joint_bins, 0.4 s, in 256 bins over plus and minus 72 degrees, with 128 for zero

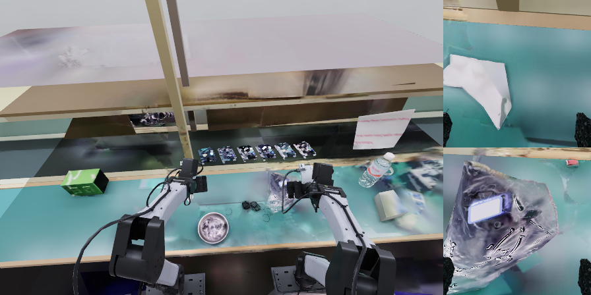R joints -16 67 42 -28 -9 -14, 304 -293 133, 61 -2 -79, 0 -100 3, 93. L joints -13 85 54 -26 -10 -14, 365 173 114, 55 4 -83, 6 -100 -1, 93. Camera -118 49 854, 69 -3 -72, -6 -100 -3

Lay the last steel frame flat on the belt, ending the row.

128 128 128 128 128 128 255 130 126 126 127 129 130 255
